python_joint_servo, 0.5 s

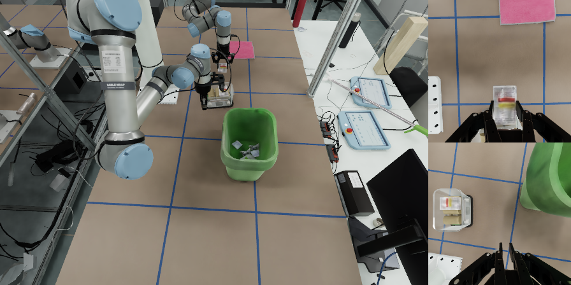R joints 37 -86 134 -99 114 54, 327 -343 205, 0 0 -100, 14 -99 0, 20. L joints -31 -135 -100 -78 -111 -157, 410 69 140, 0 0 -100, 100 -2 0, 55. Camera 425 -1125 1021, -4 57 -82, 100 5 -1
right.servo_j([0.651, -1.509, 2.341, -1.736, 1.996, 0.940])
right.gripper.move(0.020)
left.servo_j([-0.536, -2.350, -1.740, -1.361, -1.932, -2.741])
left.gripper.move(0.055)

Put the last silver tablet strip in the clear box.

left.servo_j([-0.538, -2.384, -1.727, -1.339, -1.933, -2.751])
left.gripper.move(0.054)
